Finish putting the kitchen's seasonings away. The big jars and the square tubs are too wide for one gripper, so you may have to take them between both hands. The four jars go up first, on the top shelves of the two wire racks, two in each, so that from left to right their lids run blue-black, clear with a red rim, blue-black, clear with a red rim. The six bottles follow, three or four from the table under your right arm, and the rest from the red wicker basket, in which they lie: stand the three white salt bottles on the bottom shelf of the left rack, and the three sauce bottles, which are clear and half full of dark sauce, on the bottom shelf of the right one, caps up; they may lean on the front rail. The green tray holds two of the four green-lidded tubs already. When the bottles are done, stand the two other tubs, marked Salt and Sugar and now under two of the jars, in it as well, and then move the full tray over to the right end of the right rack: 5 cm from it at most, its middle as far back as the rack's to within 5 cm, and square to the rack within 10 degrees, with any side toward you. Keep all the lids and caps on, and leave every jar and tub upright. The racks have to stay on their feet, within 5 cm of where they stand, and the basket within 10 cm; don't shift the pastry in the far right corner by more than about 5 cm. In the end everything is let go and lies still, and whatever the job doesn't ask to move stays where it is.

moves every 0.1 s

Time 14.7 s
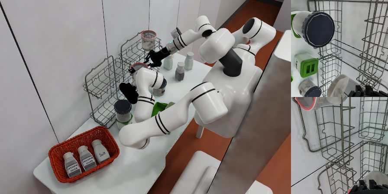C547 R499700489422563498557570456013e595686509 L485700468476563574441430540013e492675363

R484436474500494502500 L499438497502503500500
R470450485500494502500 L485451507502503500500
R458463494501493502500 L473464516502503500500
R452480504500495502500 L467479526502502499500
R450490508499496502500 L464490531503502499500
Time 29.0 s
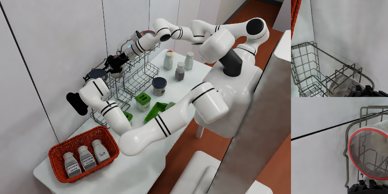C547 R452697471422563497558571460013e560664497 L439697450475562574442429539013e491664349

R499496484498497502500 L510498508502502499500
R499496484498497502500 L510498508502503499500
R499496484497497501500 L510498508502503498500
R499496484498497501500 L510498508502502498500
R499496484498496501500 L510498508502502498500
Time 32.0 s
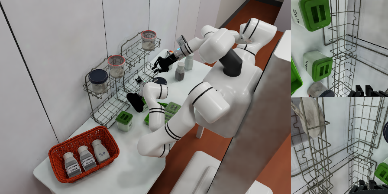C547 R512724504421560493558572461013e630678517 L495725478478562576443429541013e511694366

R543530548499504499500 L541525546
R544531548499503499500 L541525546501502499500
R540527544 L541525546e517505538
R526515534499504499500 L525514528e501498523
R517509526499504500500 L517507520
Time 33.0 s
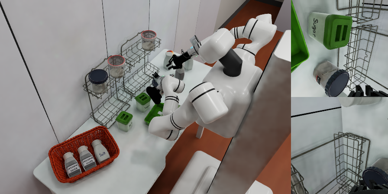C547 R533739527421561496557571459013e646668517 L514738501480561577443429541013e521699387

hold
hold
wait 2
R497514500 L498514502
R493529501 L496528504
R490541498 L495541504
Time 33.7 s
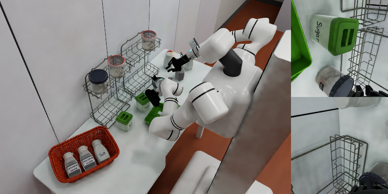C547 R532746528421562496558571460013e643673515 L513746502480561577443429542013e521699387

R487545496 L496545506e499499504
R490539494 L499539505e497497507
R492530492 L500528505
R493514490 L505512507
R492502487 L512501509
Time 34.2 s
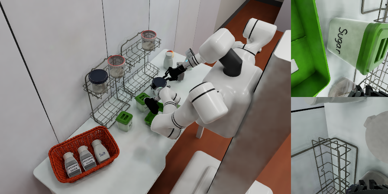C547 R528761526421561496557571458013e637685508 L513761505479561576442429541013e522699389

R492497487 L513495511e493493514
R494497487 L512495511
R494497486 L511494510
R496498486 L512494508502503499500
R496486487 L514481507502503499500
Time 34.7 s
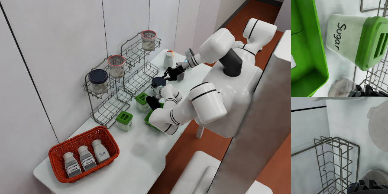C547 R527759525421562498557571458013e637683510 L512761505477563574443430542013e519696393

R496473486498498501500 L513468507502503499500
R494462488 L512454508503504499500e475485505
R495459487 L511449507504504498500e471481506
R492450485501496500500 L508440505504505499500
R491444483501497499500 L506433503504505499500
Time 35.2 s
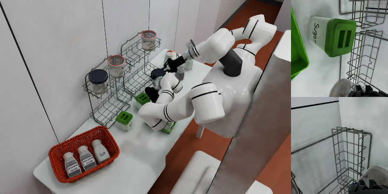C547 R525738523421561498555570455013e640669519 L510741503477564573442430542013e508689394

R490441483502496500500e504487504 L505430502504505499500
R490443482e501489505 L506431501504505499500
R491444480499499500500 L507432501503505499500
R489441481 L506431501503505499500
R488440481 L506432500504505500500
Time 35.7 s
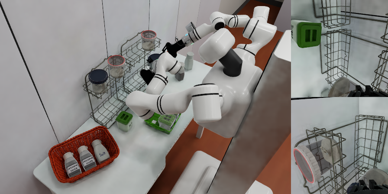C547 R521710519422562500556570456013e639659524 L506711500478564574442430543013e497675397

R488439480 L506433499504505500500
R485440481499498502500 L502434501503506499500
R480441483 L497435503503506500500
R467455491499498501500 L483451511503505500500e490474501
R455467499 L472465519503504500500e493483498
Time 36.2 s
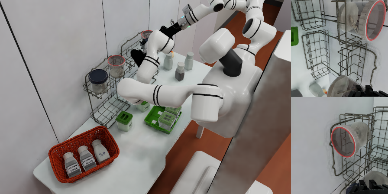C547 R512686518423563502556570456013e626644531 L496685499479563575445429544013e490660399

R448481504499498502500 L467483525503503498500
R446490507499498503500 L464492527503503498500
R452495504498498503500 L471497524503503498500
R458495502498498503500 L477496522503503498500
R474495495498497503500 L493494515502503498500
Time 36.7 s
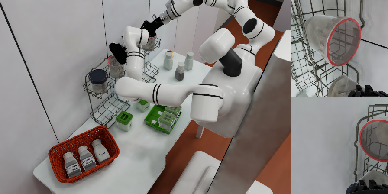C547 R492685526423563503556570456013e608645533 L476685508481563575445430545013e488657398

R487494489498497503500 L506492509503502498500
R494495488498498502500 L513492507503503499500
R495494488498498502500 L513493507503503499500
R495494488498498502500 L512493508503503499500
R495495488498498502500 L512493508503503499500
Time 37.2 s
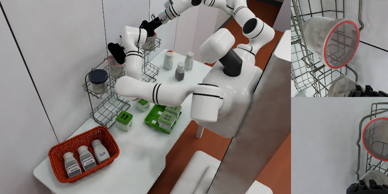C547 R491684527422563503555570455013e606645532 L475685508481563575444430544013e488657398

R495495488498497502500 L512493508503503499500
R495495488498497502500 L512493508502503499500
R495494488498498502500 L512493508502503499500
R495494489498498503500 L513492507503503499500
R495494489498498502500 L514493507503504499500
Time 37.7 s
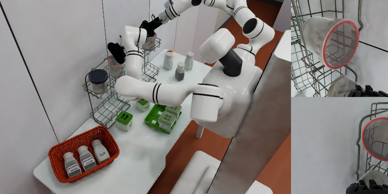C547 R491685526422563502556570456013e606645532 L475685508480563575444430545013e488657399

R494494488498498502500 L513493507503503499500
R494494488498498502500 L513493507503503499500
R494494489498497503500 L513493508503503499500
R495495489498497503500 L513493508503503499500
R495495488498498502500 L513493508503503499500
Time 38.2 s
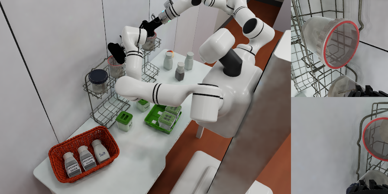C547 R491684527422563502556570456013e607645532 L475685508480563575444430544013e488657398

R495495488498498502500 L513493507502503499500
R495495488499498502500 L513493507502503499500
R495495488498498502500 L513493508503503499500
R495495488498498502500 L512493508503503499500
R495495488498497502500 L512493508503503499500
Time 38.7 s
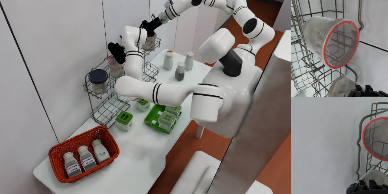C547 R491684527422563503555571456013e607646532 L475685508480563575444430544013e488657398

R496506489498497502500 L514503509503503499500
R497517490498498502500 L515513510503503499500
R497524490498498502500 L516520508502504499500
R496523489498498502500 L514520508503504499500
R495517488498498502500 L513514508503503499500
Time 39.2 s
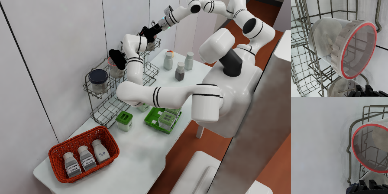C547 R491695527422563503556571456013e608651532 L476694508481563575445430545013e489662397

R495511488498498502500 L513510507503503498500
R495502488498498502500 L512501508503503499500
R495498488498498502500 L513497508502503499500
R498497494498498502500 L508495504502502499500
R501498499498498502500 L503497499503502499500
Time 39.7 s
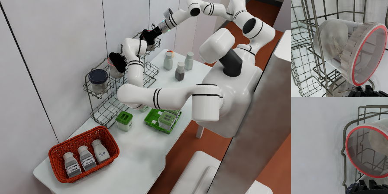C547 R492698527422562501556571457013e609653532 L476697508481563576445429545013e490665396

R503499504497499502500 L500499496503503499500
R504500509 L494500494
R503500508 L494500495
R502501504 L496500497
hold
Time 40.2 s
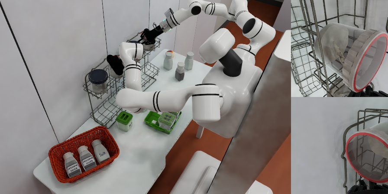C547 R493697528421561499555571456013e612653532 L475697506484561577445429544013e489666392

hold
hold
R511490493500500500540 L509490492500500500539
R523479485500500500540 L517481483500500500539
R539478475502499500537 L529476471500500501527
R550483469504499499518 L536478462499500501507
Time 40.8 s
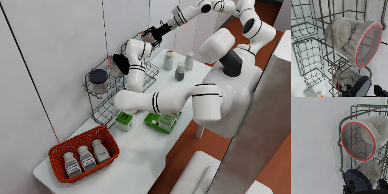C547 R503689519420560498555571456058e620650532 L485690498484561578445429544051e488664387

R544518485513494498507 L523487450497504504500
R533549503523490497500 L504496441495508506500
R524567511523489497500 L482507437493509507500
R515565512523487499500 L473512439493510507500
R521564516525489496500 L468517440492511508500
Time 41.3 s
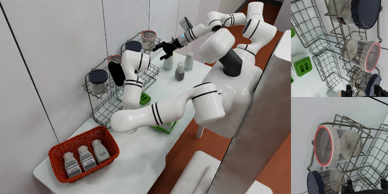C547 R518714522422562508562578500061e635659526 L484689470490566574464428559051e486662365

R528561514529490493500 L470521441491513508500
R538551513532492489500 L472528444490515509500
R547544510533495486500 L474533446489517510500
R553532509533498484500 L476538448488519511500
R557526507533500483500 L476539450487520512500
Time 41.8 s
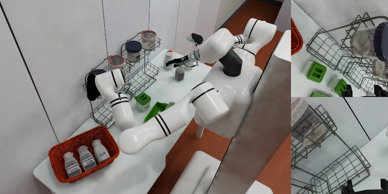C547 R540737529435566539575546548061e645676510 L470704444498578563504438578051e490660347

R559516507533502483500e526534439 L478542452487521512500
R562512505532504483500e527528429 L479543453487522513500
R551508503525505487500 L481545455487522513500
R542506502520504489500 L480546456486522514500
R522501502511502495500 L480547457486523515500
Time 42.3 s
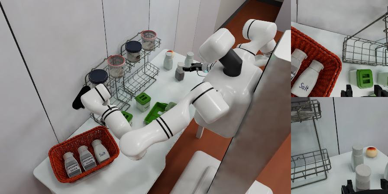C547 R565741532452553570583501556061e655686486 L460727420498591542552464578051e492661344

R507501500502501499500 L481548458486524515500
R499500500 L482548460487524515500
L482548461487524515500
L486539468489518511500
L490530476492513508500
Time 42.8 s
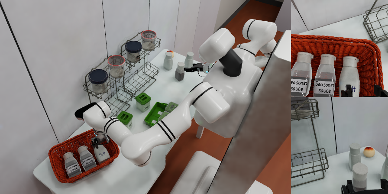C547 R566742532452553570583500556061e656686484 L451748402488596524584497554051e495665342

L494515489496507505500
L499506496
hold
hold
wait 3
R495506509
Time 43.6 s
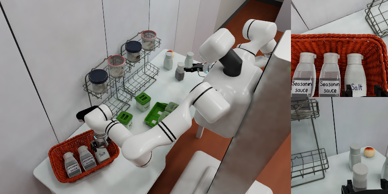C547 R565742532452553570583500556061e655686485 L450751400487597522586500551051e496666342

R490512519
R485516525
R482518527
R482518525
R483516522e483509507
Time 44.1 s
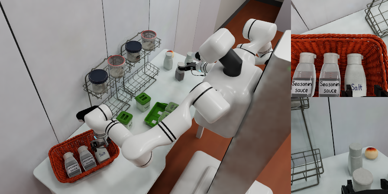C547 R558751545453553570583500556061e648689493 L450751400487597522586500551051e496666342

R486512516e486508503
R489510511
R493505505
R497501502
hold
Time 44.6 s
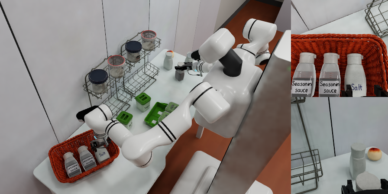C547 R555754549452553570583500556061e644691494 L450751400487597522586500551051e496666342

hold
hold
R500501500500500500460
R500500500500500500460
R500500500500500500460
R500500500500500500460
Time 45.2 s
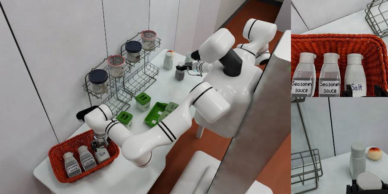C547 R555754549452553570583500556041e644690494 L450751400487597522586500551051e496666342

R500500500500500500460
R500500500500500500460
R498487499501499500490
R496474497501497500490
R483467490501494501490
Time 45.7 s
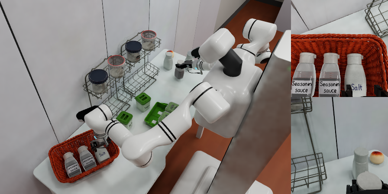C547 R553747548450553569581500559041e644689496 L450751400487597522586500551051e496666342

R472467484501491501490
R459469476502489502490
R456473474502489502490e480509504
R453475471501489502490e476512503
R452475471501489502490
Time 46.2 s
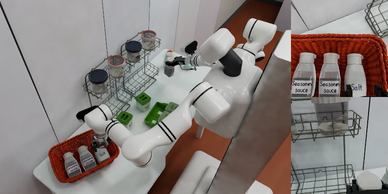C547 R533734536437550560569499573041e637691500 L450751400487597522586500551051e496666342

R462480477501491502490
R471484482500493502490
R486492491500497501490
R494495497
hold
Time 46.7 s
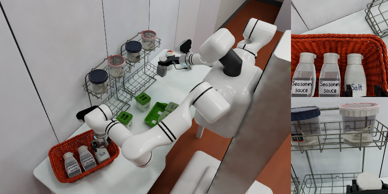C547 R524729530432548555563500578041e629692503 L450751400487597522586500551051e496666342

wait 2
R487501510
R475503520
R463502528
R458502530
R466509524
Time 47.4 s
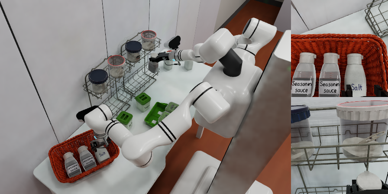C547 R510731542432548555563500577041e618691508 L450751400487597522586500551051e496666342

R476518515
R492525504e496510487
R501523496e504513482
R505521494
R503516497
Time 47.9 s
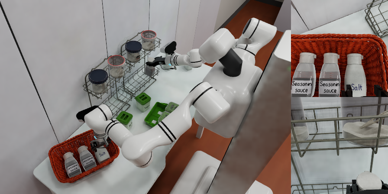C547 R507741543432548555563500578041e616694504 L450751400487597522586500551051e496666342

R500508499
R501504499
hold
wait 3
R500500500500499500521
R500500500500500500521
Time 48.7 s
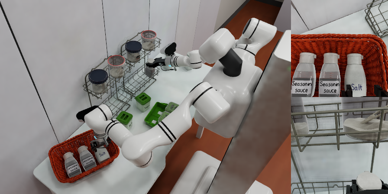C547 R507742543432548555563500578050e616695503 L450751400487597522586500551051e496666342

R501500500500500500519
R500501500500500500505
hold
hold
hold
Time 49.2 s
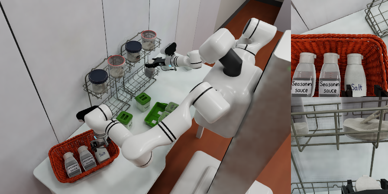C547 R507742543432548555563500578061e617695503 L450751400487597522586500551051e496666342

R511491491
R522482482
R536479481500502499500
R545480485500504499500
R552495510500509500500
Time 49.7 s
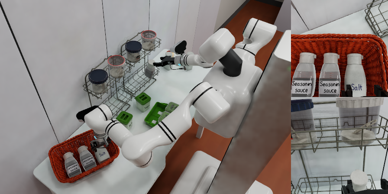C547 R521734536433548557565501576061e628694500 L450751400487597522586500551051e496666342

R557512534500514500500
R559520546501516499500e532500474
R555521546501515499500e525501473
R544519535500512500500
R534515526500509500500
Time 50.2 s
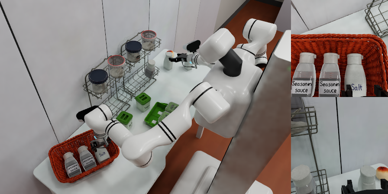C547 R546742556448547572581501558061e641694491 L450751400487597522586500551051e496666342

R517507513500505500500
R506503505
hold
hold
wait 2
R494505509
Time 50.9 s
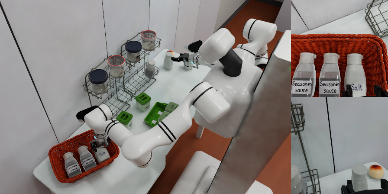C547 R549743559451547573583500555061e641694490 L450751400487597522586500551051e496666342

R489511518
R483514524
R480515526
R480514525
R481513521
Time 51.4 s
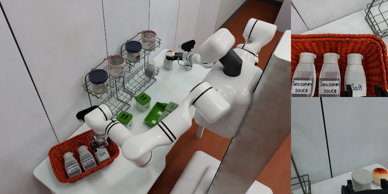C547 R542751571451547574584500555061e631695496 L450751400487597522586500551051e496666342

R485510516
R488507512
R493503507
R496501502e496503497
Re499503495
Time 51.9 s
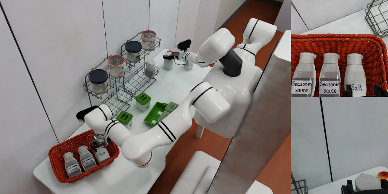C547 R538753576451547573583500556061e626696498 L450751400487597522586500551051e496666342

R500501498
hold
hold
hold
hold
R500500500500499500460
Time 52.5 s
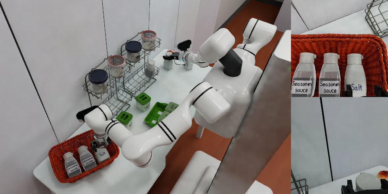C547 R538754576451547573583501556056e626696498 L450751400487597522586500551051e496666342

R500500500500499500460
R500500500500500500460
R500500500500500500460
R500500500500500500460
R500500500500500500460
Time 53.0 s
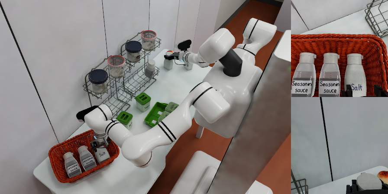C547 R538753576450547573583501556042e627695499 L450751400487597522586500551051e496666342

R500485500500499500490
R500469500501498500490
R500453503501497500490
R502449503501497500490
R501445502501497500490e516478521
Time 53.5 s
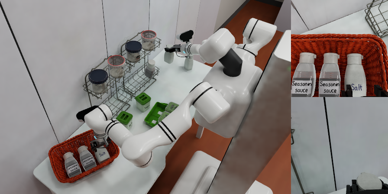C547 R537736575447547571580500560042e633689506 L450751400487597522586500551051e496666342

R500446499501496500490
R492459479501494501490
R486471461502491500490
R480488445501489501490
R480497442501490501490
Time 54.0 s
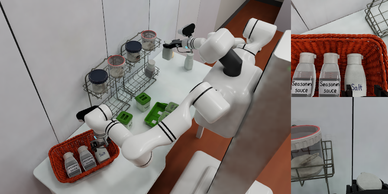C547 R532721557438546563571499571042e636686508 L450751400487597522586500551051e496666342

R478504437500490501490
R476501438501490502490e491525470
R475501440501491502490e489525469
R473502439499491502490
R470501440500490502490
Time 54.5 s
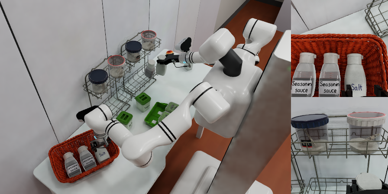C547 R520724525427546551557499582042e631696495 L450751400487597522586500551051e496666342

R468499441501489502490
R465500443501489501490
R463500444500490501490e471513481
R460499444500490502490e468511483
R459499443500489503490
